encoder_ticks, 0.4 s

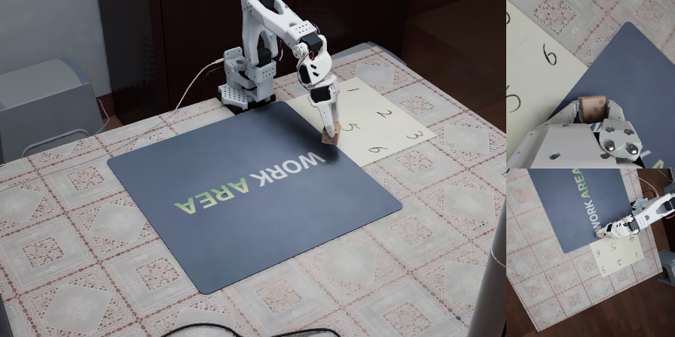R joints -9 -12 31 43 -56, 238 29 70, 46 5 -89, 57 -78 25, 31. Camera 1093 -691 855, -66 42 -62, 54 84 0
1941,1911,2397,2535,1405,31

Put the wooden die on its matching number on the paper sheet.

1795,2054,2250,2543,1411,0
